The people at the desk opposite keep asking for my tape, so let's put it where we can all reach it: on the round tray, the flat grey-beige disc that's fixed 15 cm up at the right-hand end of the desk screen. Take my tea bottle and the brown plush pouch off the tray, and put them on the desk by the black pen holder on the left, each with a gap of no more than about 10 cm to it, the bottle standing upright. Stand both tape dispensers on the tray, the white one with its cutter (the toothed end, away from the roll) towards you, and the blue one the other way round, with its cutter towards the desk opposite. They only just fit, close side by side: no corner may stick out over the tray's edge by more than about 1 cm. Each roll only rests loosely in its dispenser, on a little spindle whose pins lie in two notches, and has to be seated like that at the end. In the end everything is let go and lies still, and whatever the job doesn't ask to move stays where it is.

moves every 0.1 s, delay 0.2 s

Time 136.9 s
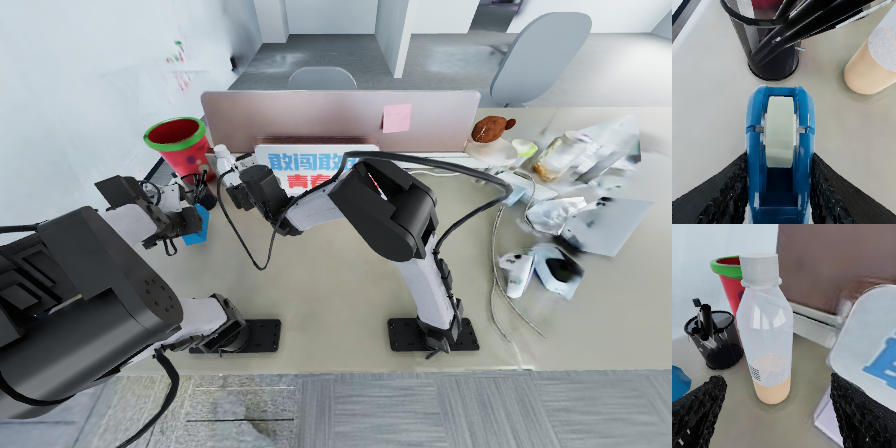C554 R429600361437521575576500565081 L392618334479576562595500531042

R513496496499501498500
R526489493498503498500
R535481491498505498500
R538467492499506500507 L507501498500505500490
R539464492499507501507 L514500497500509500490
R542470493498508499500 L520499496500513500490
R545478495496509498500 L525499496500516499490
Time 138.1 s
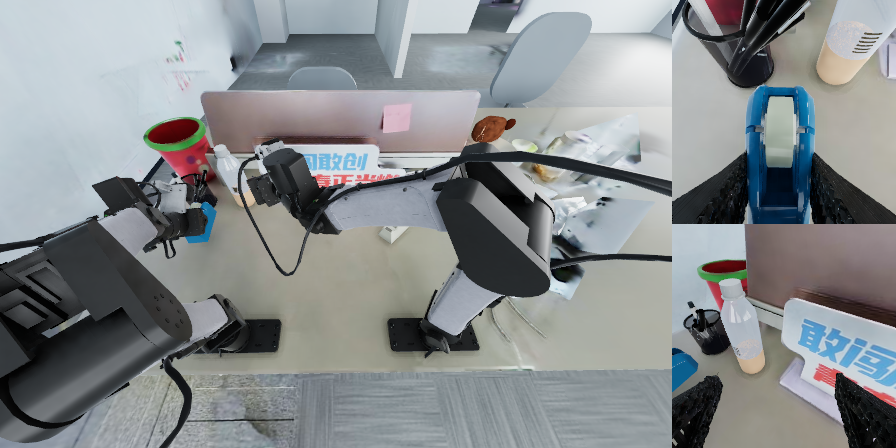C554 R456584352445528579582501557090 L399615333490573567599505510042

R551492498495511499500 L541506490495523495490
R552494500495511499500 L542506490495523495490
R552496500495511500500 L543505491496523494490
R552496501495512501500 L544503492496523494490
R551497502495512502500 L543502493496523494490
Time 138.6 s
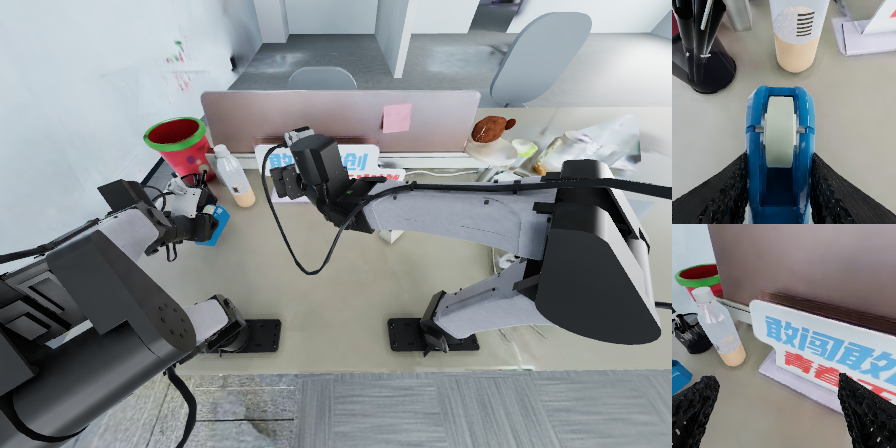C554 R472579351453531583587503549092 L408616332502574567599506490042

R551499502495512502500 L544501493496523494490
R551500503495512502500 L543499493496523494490
R550501502495512502500 L542498494496523494490
R549500501495511503500 L541497495496523494490
R548501500495510504500 L541497496496523494490
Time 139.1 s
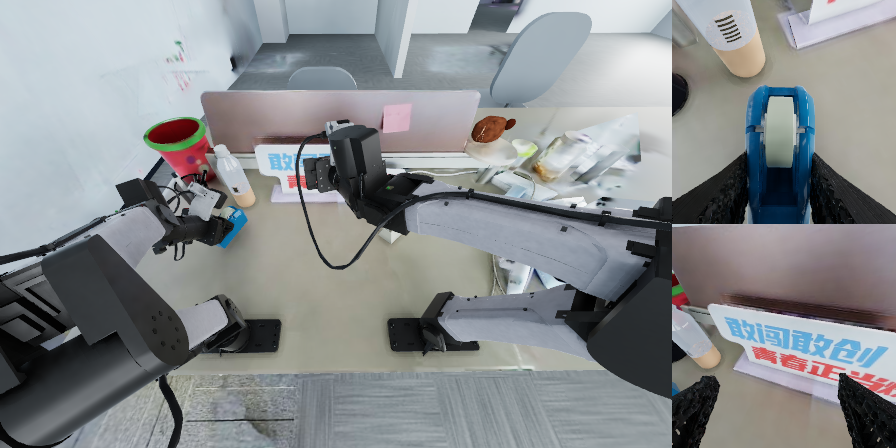C554 R494576353465533588594509534092 L420617332519576563593507463042

R547501500495509504500 L541499495495522493490
R545501500494509504500 L541502494494522492490
R543501499494508504500 L541503494493522492490
R543502499494507504500 L540502494493522492490
R542502498494507505500 L540501494493522493490
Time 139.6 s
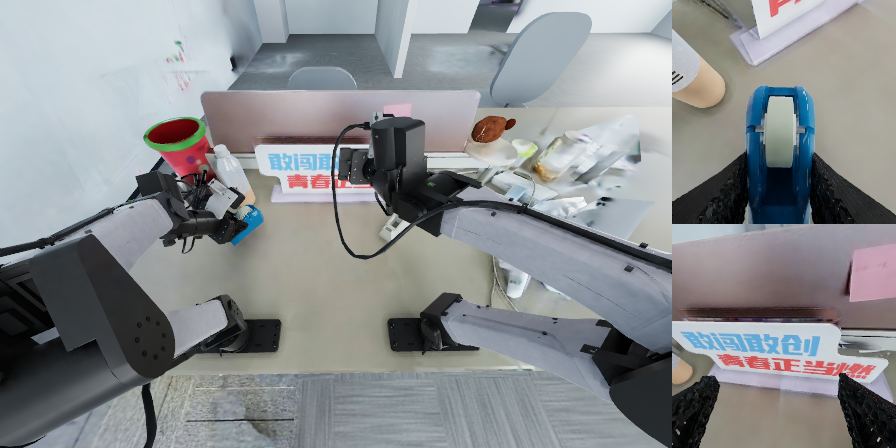C554 R514573354479535591597515517092 L430617333533575557581509441042

R541502498494507505500 L540500493492522493490
R540503498494506505500 L540501492492522493490
R539502498494506505500 L540501491491521492490
R539499498495506505500 L539502490490521492490
R538495498495506506500 L539502490490521492490
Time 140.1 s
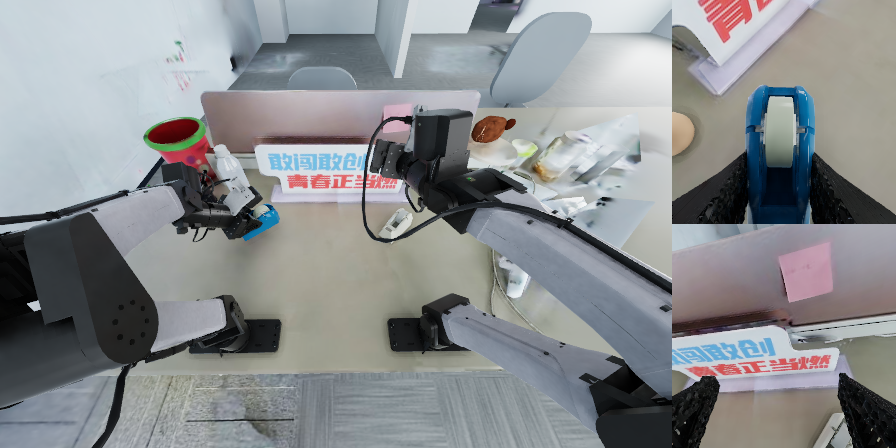C554 R534573355491539592598520501092 L441617336544576548563511423042

R538491499497505506500 L539502489490521493490
R537486500498505506500 L539501488490521493490
R536483501499505506500 L539501487489521493490
R535482501499504506500 L538502486488521493490
R536484503499504506500 L538502485488521494490
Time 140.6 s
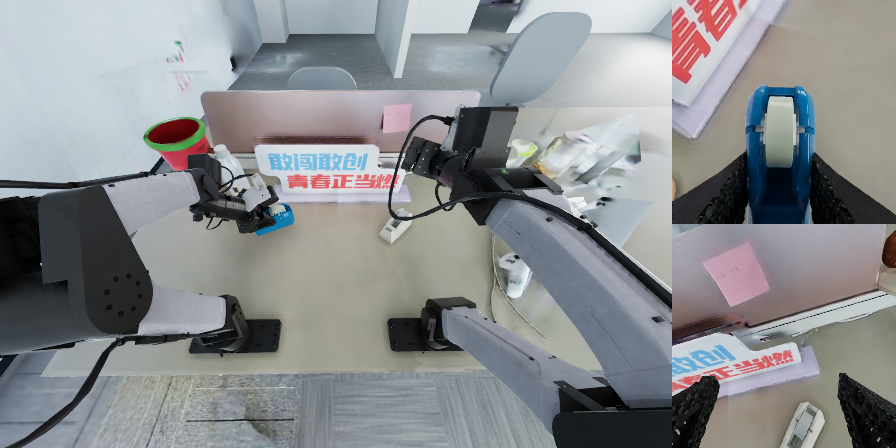C554 R552575355501545589596525486092 L450617338553577537545512411042

R536488504498504505500 L538502483487521494490
R536491505497504505500 L538502482487521494490
R536491507497503504500 L537502482487521494490
R537490509498502504500 L537503481486521495490
R536490511498502503500 L537503480485521495490
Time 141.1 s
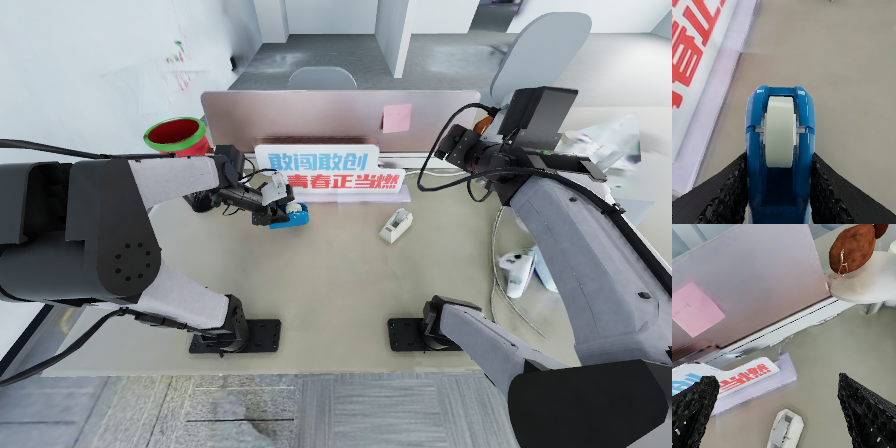C554 R572571356511548587590532471092 L462617342560577523520514403042

R536491515499501503500 L534502479485519496490
R535492519499500503500 L530502477484517496490
R536492520499500503500 L527502476484516496490
R535493524500499502500 L523503475483513496490
R533494527500498502500 L520503474483511497490
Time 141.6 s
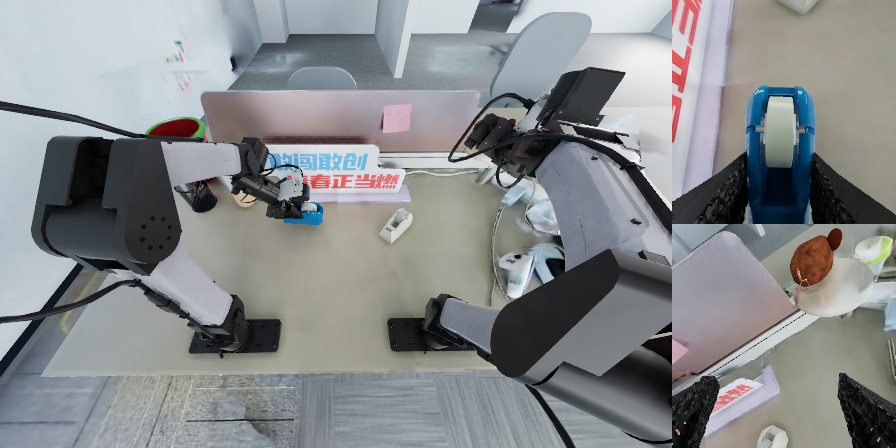C554 R587571360515552584585536462092 L471617344562578511499515401042

R533495529501498502500 L517503473483509497490
R532496532501497502500 L514504474483506497490
R532496533502497501500 L510505474483504497490
R532495535502497501500 L508506474482503497490
R532497535502497501500 L508508474482503497490
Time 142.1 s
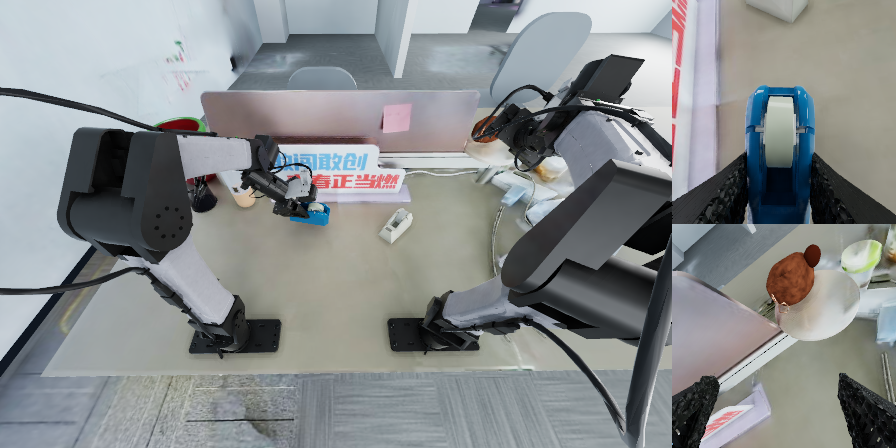C554 R601572370515555582582539458092 L476618344562578505490515402042

R532497536502497501500 L508510474482503497490
R531500535501497501500 L508511475483502497490
R524505535501497501500 L508511475483502497490
R517510531500497501500 L508512475483502497490
R511513527500497501500 L508513474483502497490
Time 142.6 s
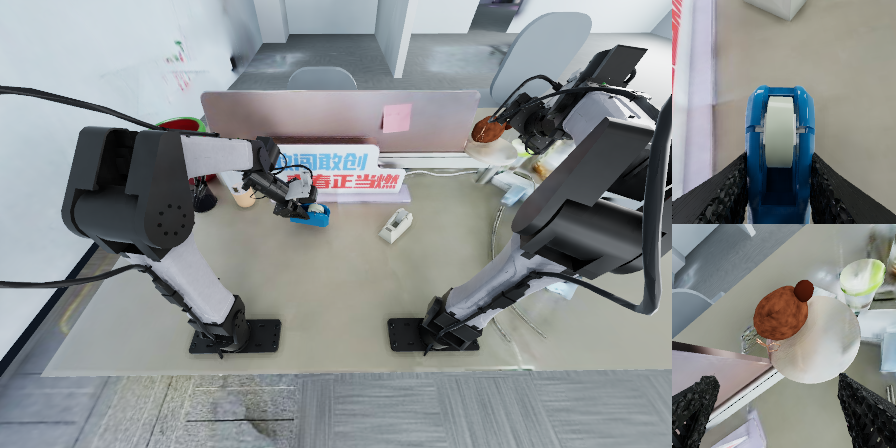C554 R613573385515555582581542458092 L476619344562578504489514402042

R508510524501497501500 L508513474483502497490
R508506522502497500500 L508513474483502497490
R506502520502497500500 L508513473483502497490
R504500519503497500500 L508514473483502497490
R502500518503497500500 L508514473483502497490
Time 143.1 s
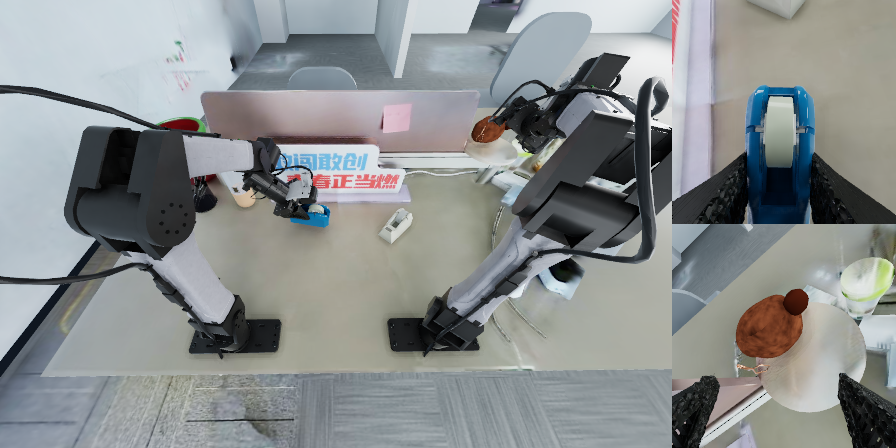C554 R618579392514557581580542457092 L476620344562578504489514402042

R501502518503497500500 L508514474483502497490
R501502519503497499500 L508514474483502497490
R501501519503498499500 L508514473484502497490
R501499518503498499500 L508514473484502497490
R502496516504498499500 L508513473483502497490
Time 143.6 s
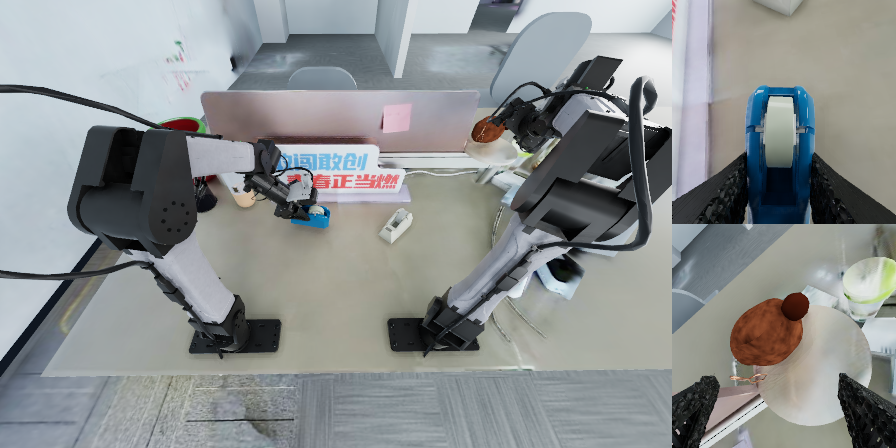C554 R619581395513558581580542457092 L476621344562578504489513402042

R503496514504499499500 L508510474484502497490
R503496512503499499500 L508510474484502497490
R503497511503499499500 L508510474484502497490
R503497511503498499500 L508510473483502497490
R502498511503498499500 L506508475484502497490
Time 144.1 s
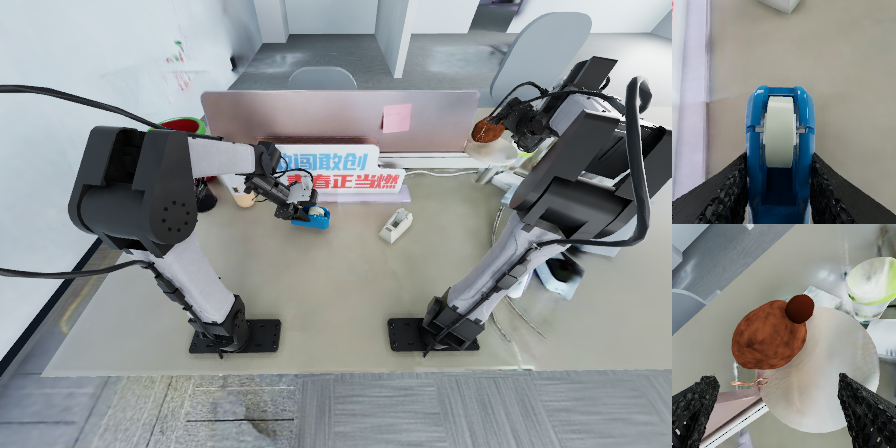C554 R619581396513557581580542458092 L476622344563578503489513401042

R501498509 L504504478487501498490
R499498506 L501501481489500499490
R498497504 L499499484492500500490
R499496503 L499500488493500501490
R499498501 L498500491495500501490
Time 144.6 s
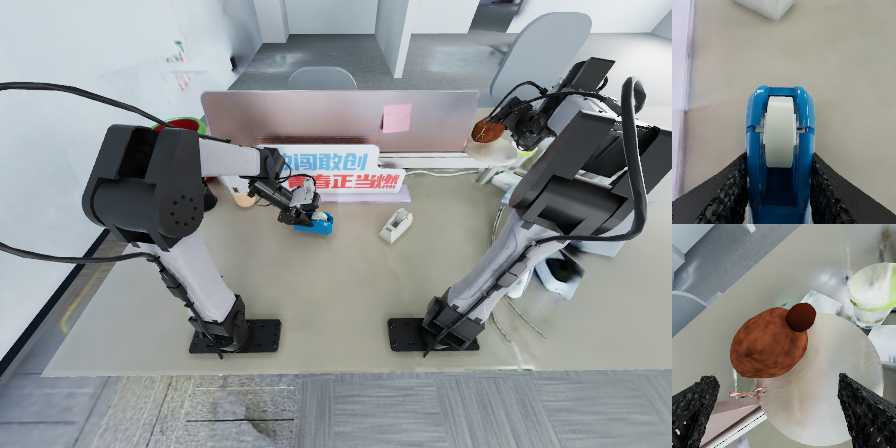C554 R619581398512555582581542459092 L478625340565576495487505401042

L498500495497500501490
R500502499 L499500498
R500503499
R500503499
R500503499
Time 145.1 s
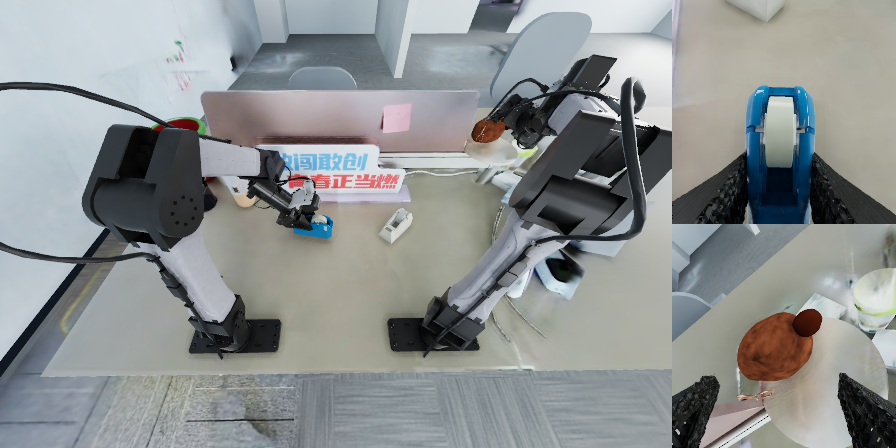C554 R619580399512554583581543461092 L478625338565576492487500401042

R500502499
R500503499
R500502499
R500502499
R500502499
R500502499
R500503499
R500502499
R500502499
R500504502499504502500 L500504501
R500505505499508503500 L500509501
R500507508498511504500 L500512501
R502507510498513505500 L500516502
R505506509499515505500 L500517501
R508500508500516504500 L500515502
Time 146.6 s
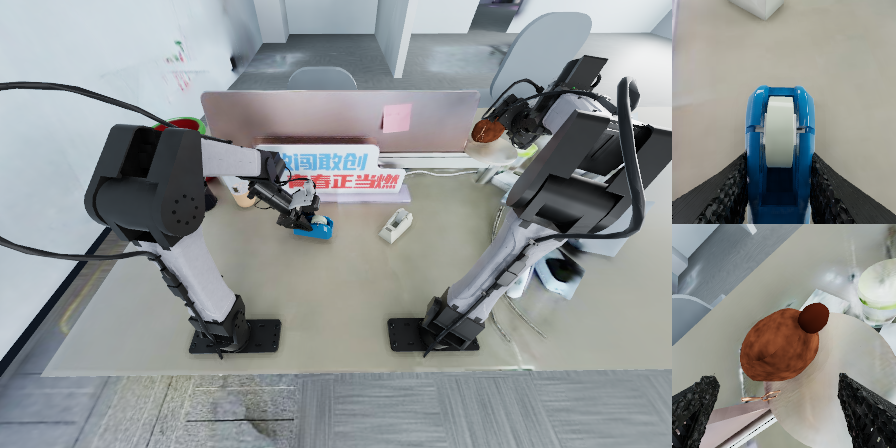C554 R617582401513556582577546456092 L478626337565576491487499401042

R509494505500513502500 L500512502
R509492506501513501500 L500510503
R508494506500513502500 L500511503
R506497504500512502500 L499510502
R505499504499511502500 L499509502
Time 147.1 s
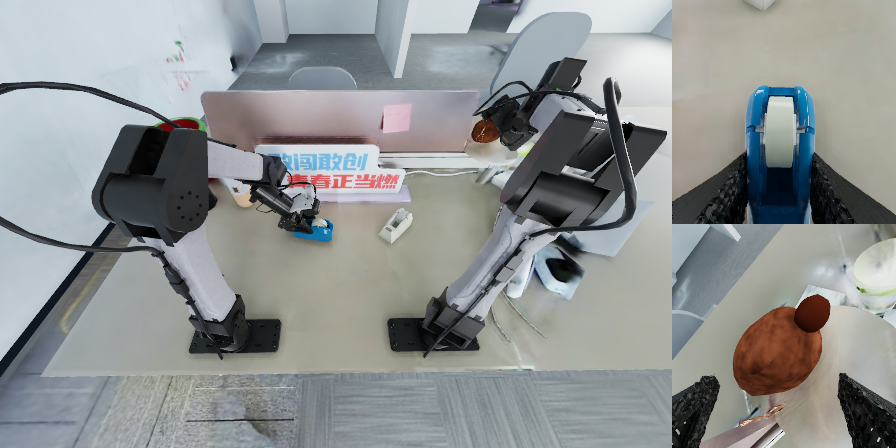C554 R617584404519558579569549447092 L478629338565576491487499401042

R506499502499511502500 L499507501
R507498501499509501500 L499506502
R506497499499507500500 L499506501
R505497497498505500500 L499506501
R505496497498504499500 L499505501
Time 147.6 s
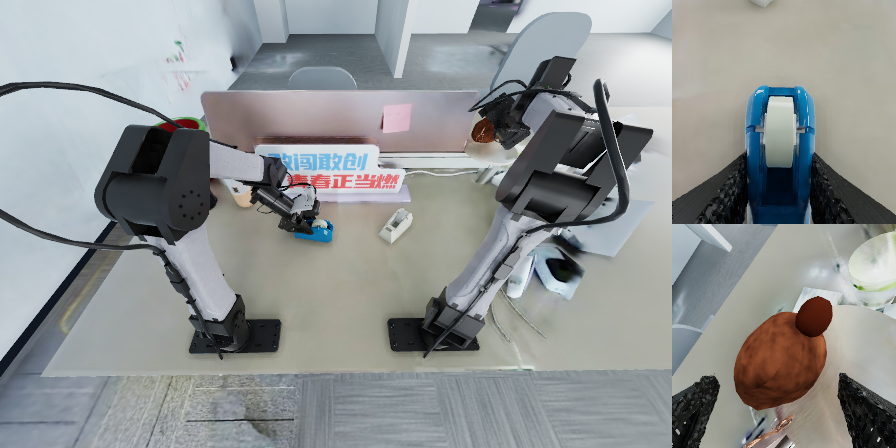C554 R617585406524558578563552442092 L478630338565576491487499401042

R504496498498504499500 L499503502
R504497498499503499500 L499502502
R503498498499503499500 L500502502
R502500498 L499502502
L499502501
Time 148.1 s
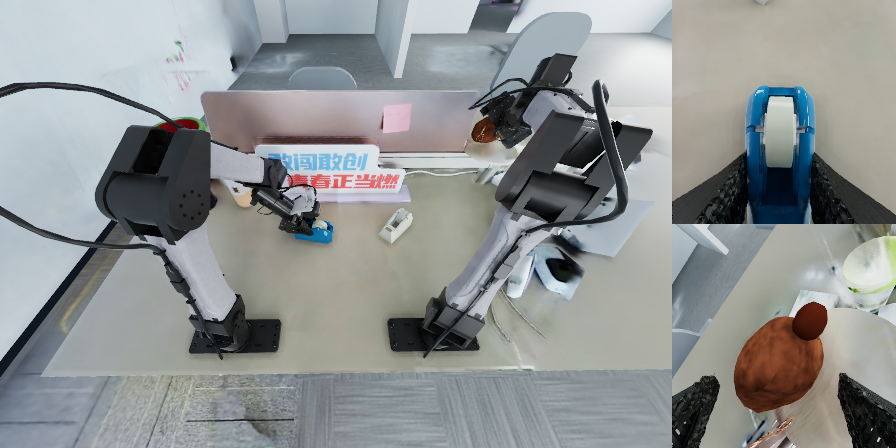C554 R618584406527559576561551440092 L478631337565575491487499401042

hold
hold
hold
hold
R501502505 L500500500501500500538
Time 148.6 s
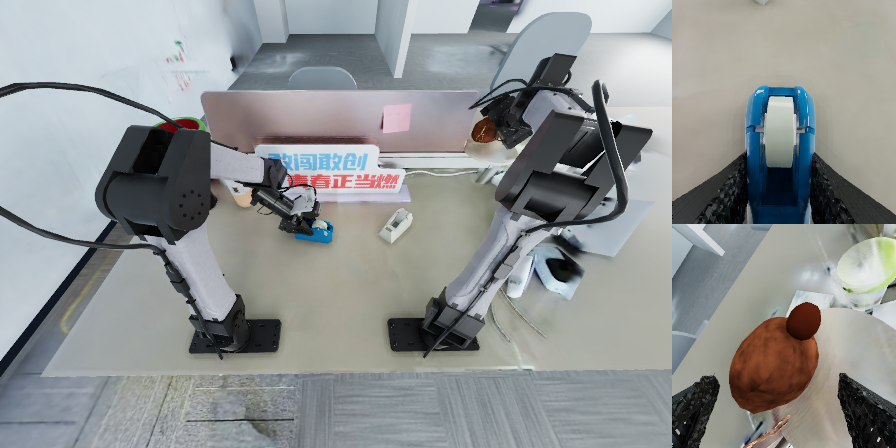C554 R618584405528559575561550438092 L478631337565575491487499401042

R503506510 L500499500500500500538
R505510513 L500499500500500500532
R506514514 L499499498
R506513513 L498499497
R505508512 L498499497
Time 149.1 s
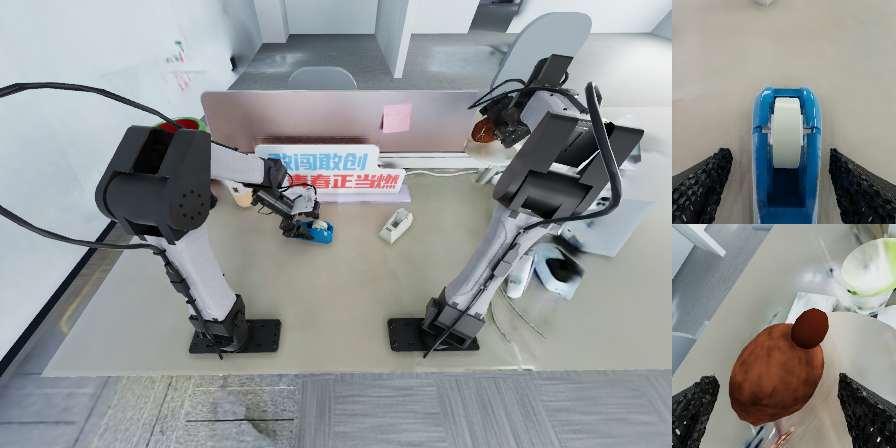C554 R619587409528560575561550438092 L479631339566575493487502401078

R504505510 L498499496
R504503509 L499499496
R504504509 L499499496
R504505508 L499499496
R503506507 L498499497
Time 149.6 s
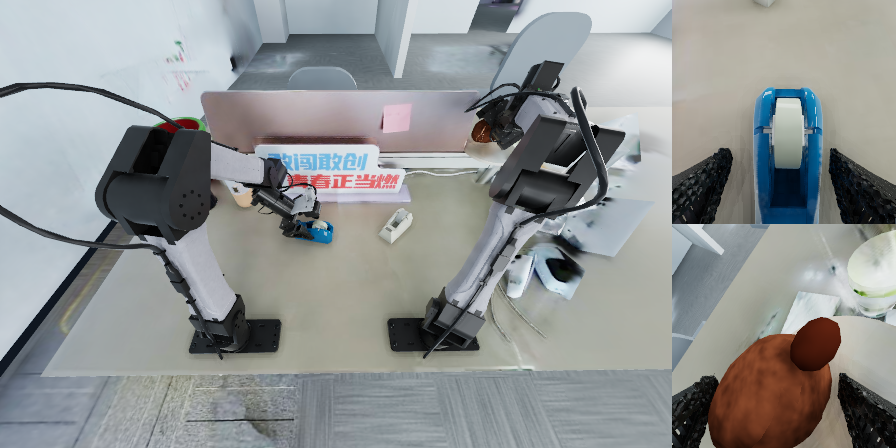C554 R621589412528559576561550438092 L479631339566575493487503401078

R503506507 L498499497
R502504505
R502503503
R501502501
R501502501 L500499502
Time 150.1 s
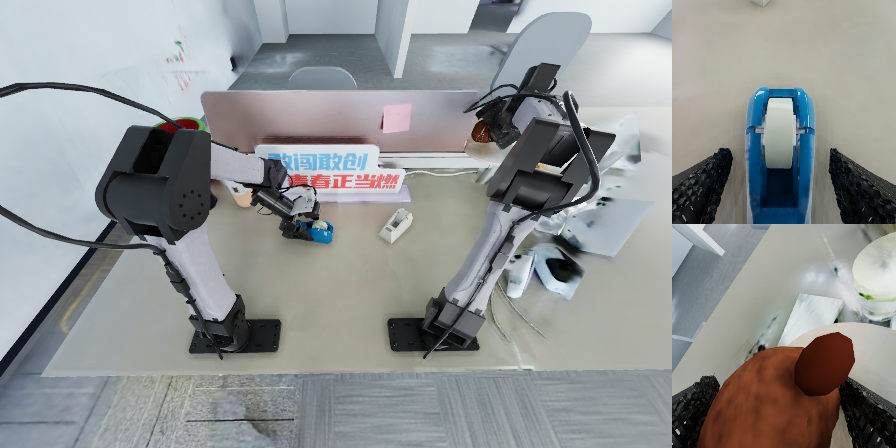C554 R622591414528559576561550439092 L478631337566575491487500401078

R501502501 L500499503
R501502501 L500499503
R501502501
R501502501
hold
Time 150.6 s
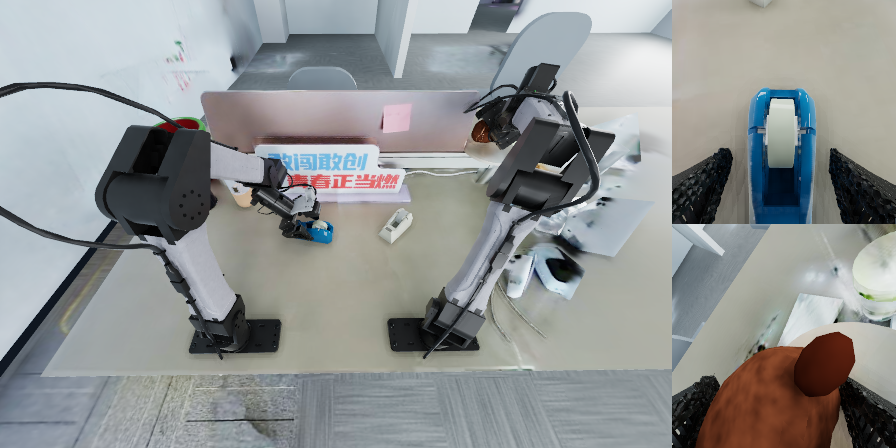C554 R622591415528559576561550438092 L479631338566575492487500401078

hold
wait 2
R501499501500500500495
R501499500500500500495
R500499500500500500490
R500499499500500500490
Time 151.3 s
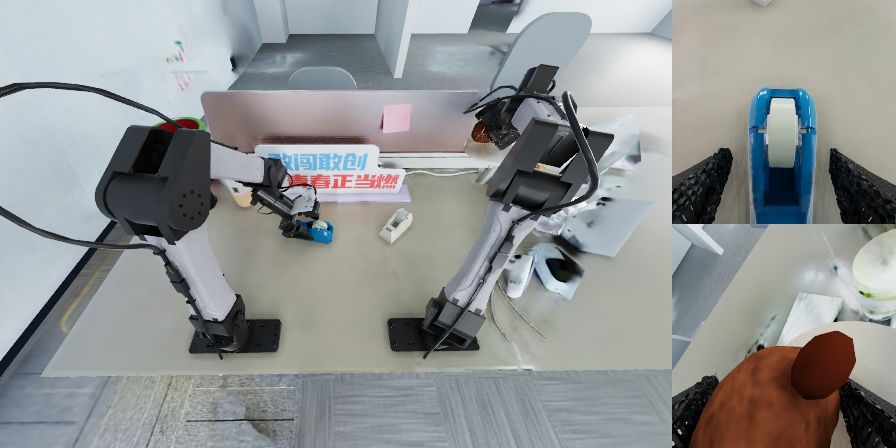C554 R622592415528559575561550438089 L478631338565575492487500401078

R500499499500500500490
R500499499500500500490
R500499499500500500490
R500499499500500500490
R500499499500500500490
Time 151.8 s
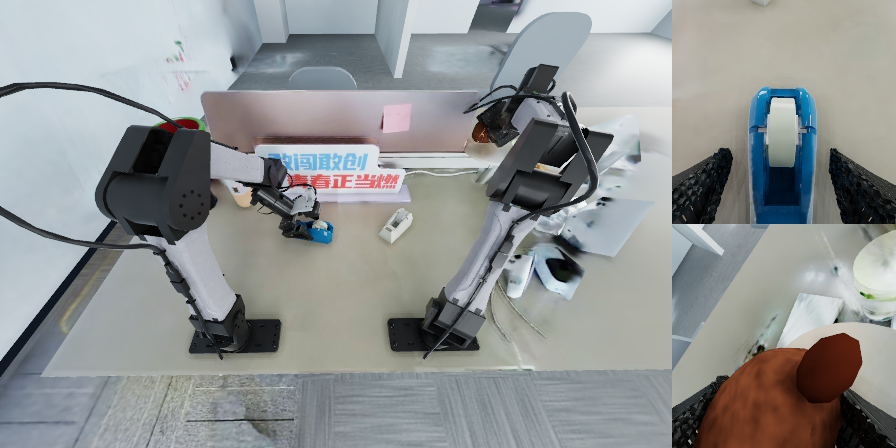C554 R622591415528559576561550438069 L478631338565575492487500401078

R500500499500500500490
R500499500500500500490
R500499500500500500490
R500499500500500500495
R500500500500500500495
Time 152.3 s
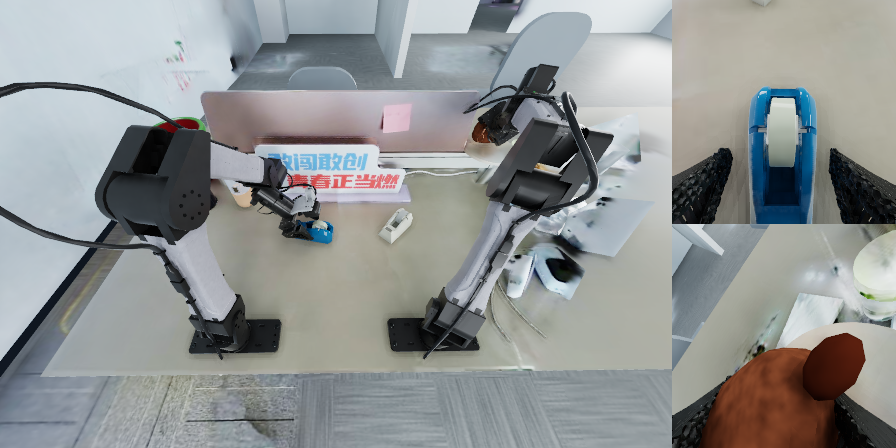C554 R622591415528559576561550438060 L478631338565575492487500401078

R500499500500500500495 L495489501
R500500500500500500505 L490478502
R500494498 L482468499500498501500
R501488496 L474462495500495502500
R501483494 L471458490499494502500
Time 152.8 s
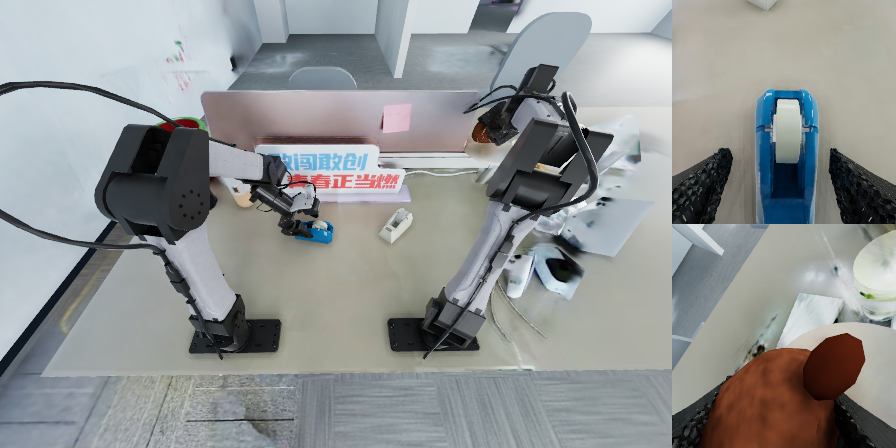C554 R622591415528559576561550438060 L477627340565575492488500401078

R502476487 L467462485499490503500
R502473480 L464469481498487504500
R500472467 L465479477497485504505
R501467455 L468487474496485504505
R500465447503499498500 L472492474494485504500
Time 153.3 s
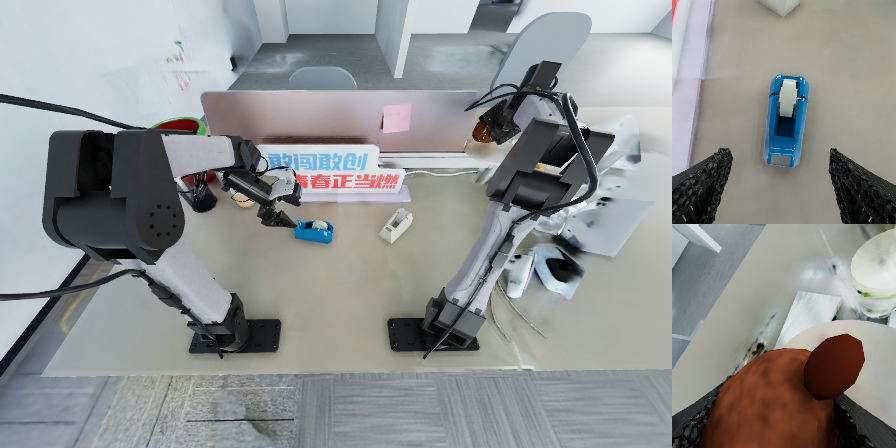C554 R622590412527562574560549437059 L464614338563578504502503400081

R496465449504497497500 L473493477494484504500
R492468454505496497500 L473492478495484504500
R489472458505495497500 L473492478495484504500
R485473460505495497500 L474492477495484503500
R483474463505496497500 L476493478495485503500
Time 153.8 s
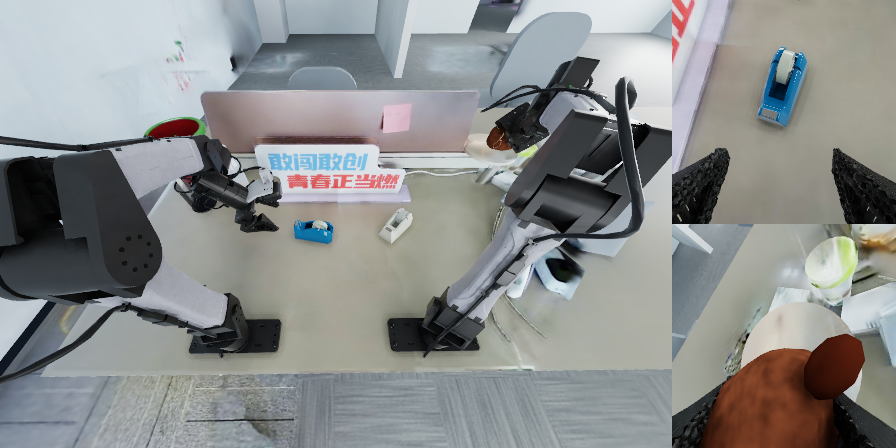C554 R622584392529564572557549434059 L452610332558581514521502402083

R482474467505496496500 L480495479495486502500
R484476473505496496500 L484497481495489502500
R489480482505496497500 L491500483495492501500
R493484488504496497500 L491500484495492501505
R495488491504496497500 L490499484496492501505
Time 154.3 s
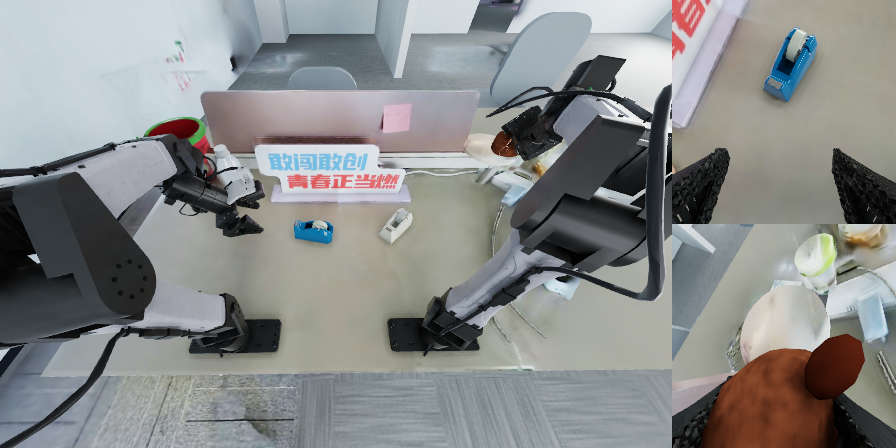C554 R617580380529563573558549435059 L444607329553582521535501406083

R494489490503496498500 L489498484496491501500
R494487490504496497500 L490498485497492501500
R494484491504497497500 L493499485497493501500
R493485491504497497500 L493499486497494501500
R494486492504497497500 L494500486497494501500
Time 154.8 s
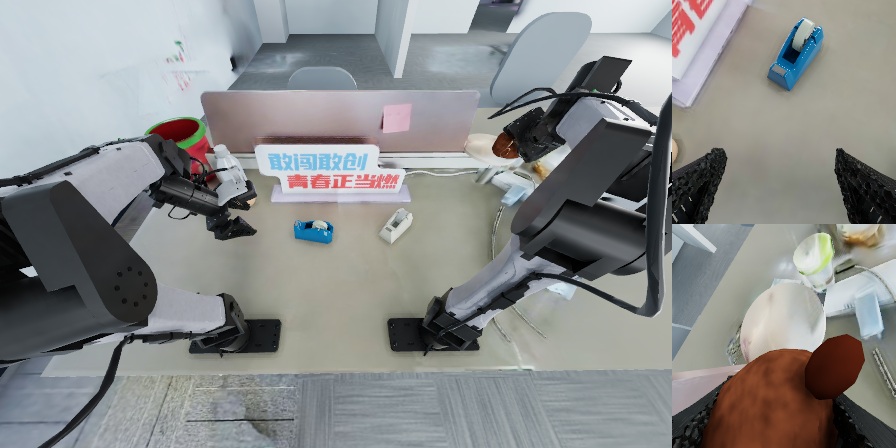C554 R617580378528562573558549435059 L440606326549584524543500410087

R494488491503497498500 L493500486497494501500
R495488493503497498500 L496500488497495501500
R495488494503497498500 L499501489497496500500
R495488494503497498500 L501501490497497500500
R495488494503497498500 L501501491498497500500
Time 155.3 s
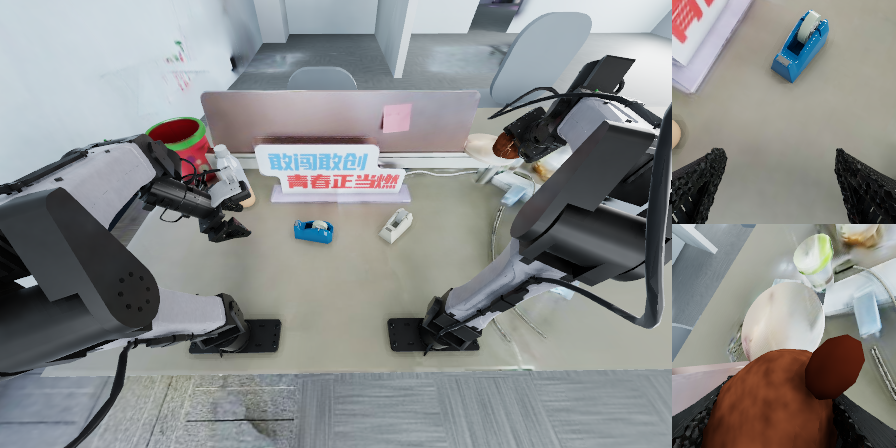C554 R616579376528562573558549435058 L437605325547585525547500412087

R495488494503497498500 L501501491498498500500
R495488494503497498500 L501501491
R496489495503497498500 L501501493
R498494498502498498500 L501501495
L500501497
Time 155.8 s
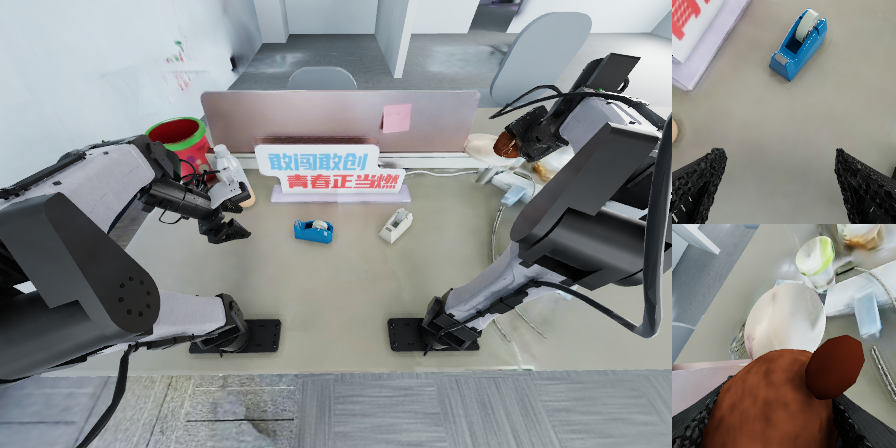C554 R615577375528561574559550437058 L437605323546585525548499412087

R500502502
R501501502
R501500502
R501501501500500500505
hold
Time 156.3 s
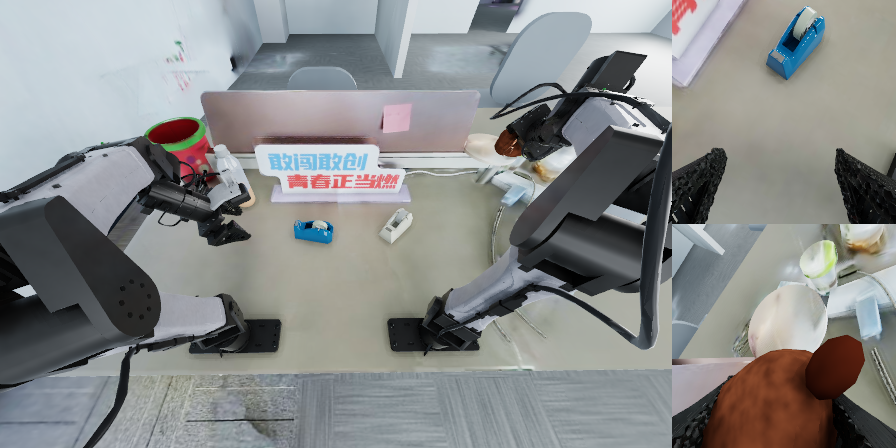C554 R615575375528559576561550439058 L437605322546585524549498413087

hold
R501502501
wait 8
R486503496501497500500 L492498497499494500500
R472505492501494499500 L484496493499489501500
R460505488501491499500 L479495490498485502500
R453495486503489498500 L479495488497484502500
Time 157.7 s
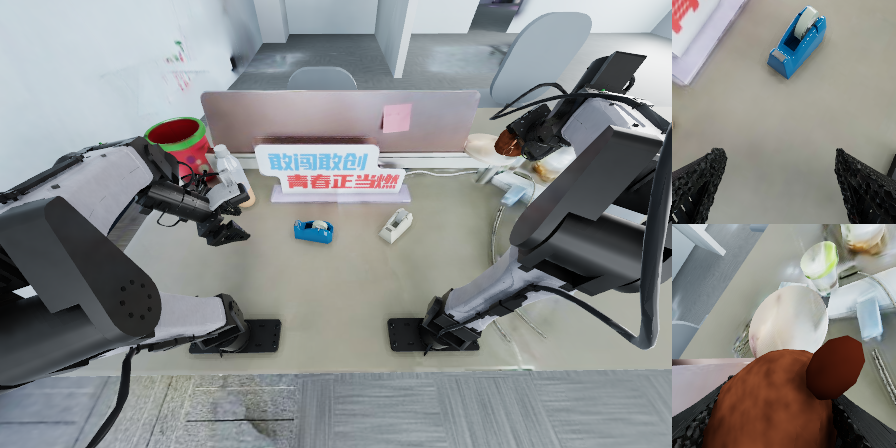C554 R614577374527560576561550439058 L436605322546585526552498414087

R449486488506488496500 L479496488496484502500
R450487487506488496500 L477496488496483501500
R450492487505488496500 L477496487496482501500
R451495487505488497500 L477495488496482502500
R451497486505489497500 L477494488496483502500
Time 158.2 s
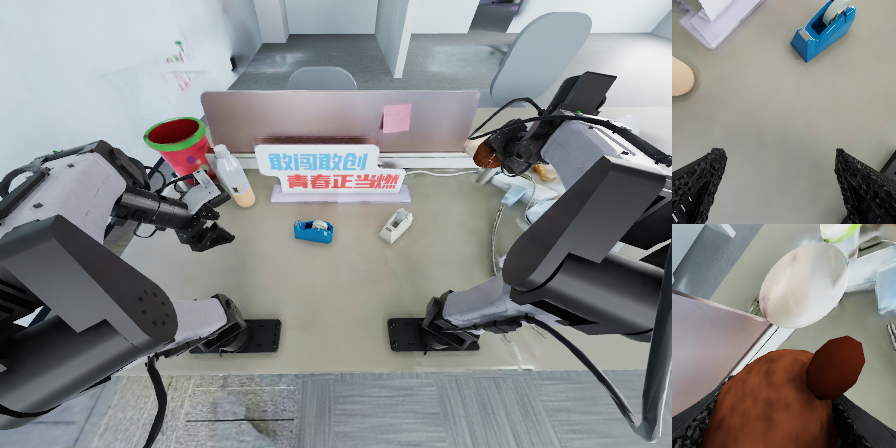C554 R598580368518559578568550446057 L426602317537587534569499428087

R451497486505489497500 L477494489496483502500
R451496486504489497500 L475493489496482502500
R453496486504489497500 L474490491497482503500
R454498486504490497500 L473488492498482504505
R455501485503491498500 L472487492498482505505
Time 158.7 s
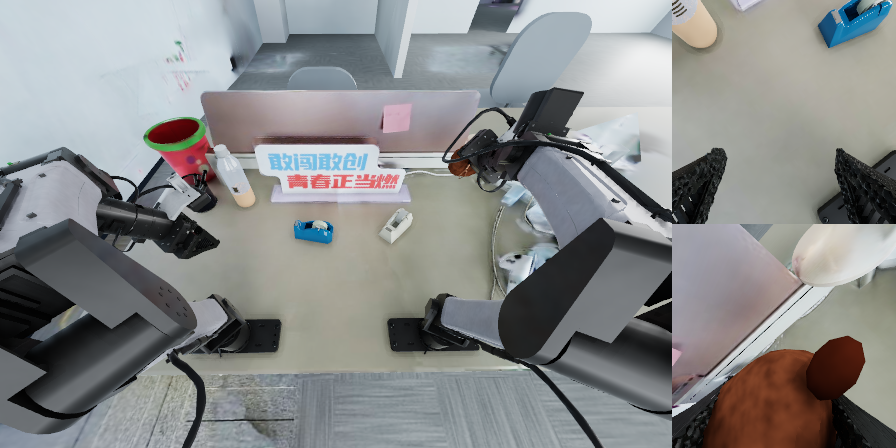C554 R578581362506556583577550460057 L417602311526589537585496448087

R456502485503491498500 L472488491498482504500
R458502486503493498500 L471488491498482504500
R459502486503494498500 L471489491498482504500
R460503486503495498500 L471489491498482504500
R462503487503496499500 L471489491498482503500
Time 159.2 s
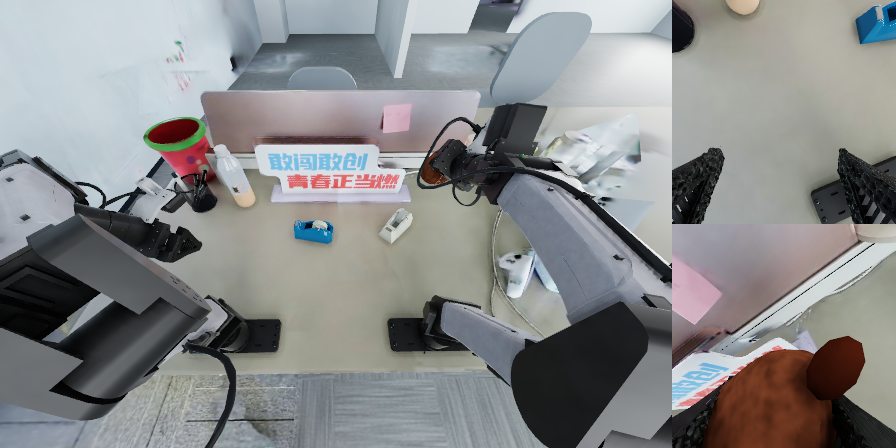C554 R558583357492554583584549476057 L407599306515591539595498470092

R463504487503497499500 L471489491498481503500
R464503488503498500500 L471490491498481503500
R465504488503498500500 L470492490498481502500
R466503489503498500500 L469492490498481502500
R466504490503499501500 L468492491498481502500
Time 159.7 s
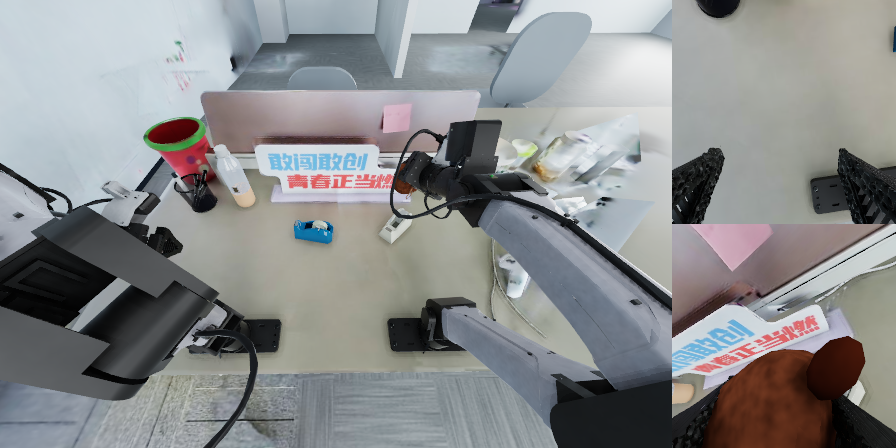C554 R540586353482554582587548488057 L400597301505592539600499491092

R466504491503499501500 L468493491497482502500
R466504492503499501500 L467494491497481502500
R467504494503500501500 L466494491498481502500
R466506495502500501500 L466494491498480502500
R466510496501500501500 L464493491498480503500
